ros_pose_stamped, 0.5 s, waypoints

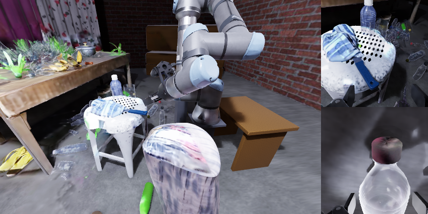R -286 -263 33, -12 45 -88, -96 -28 -1, 88. L 303 288 518, 39 -72 -57, -84 -54 11, 87. Camera 353 847 778, -13 -87 -47, -99 15 0
right_pose: {position: {x: -0.2857, y: -0.2631, z: 0.0327}, orientation: {x: -0.777, y: 0.581, z: 0.192, w: 0.149}}
right_gripper: {position: 0.0876}
left_pose: {position: {x: 0.3028, y: 0.2877, z: 0.5184}, orientation: {x: 0.790, y: -0.403, z: 0.381, w: 0.263}}
left_gripper: {position: 0.0870}

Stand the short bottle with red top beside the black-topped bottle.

right_pose: {position: {x: -0.2861, y: -0.2613, z: 0.0299}, orientation: {x: -0.777, y: 0.581, z: 0.192, w: 0.149}}
right_gripper: {position: 0.0376}
left_pose: {position: {x: 0.3028, y: 0.2877, z: 0.5184}, orientation: {x: 0.789, y: -0.403, z: 0.381, w: 0.263}}
left_gripper: {position: 0.0876}
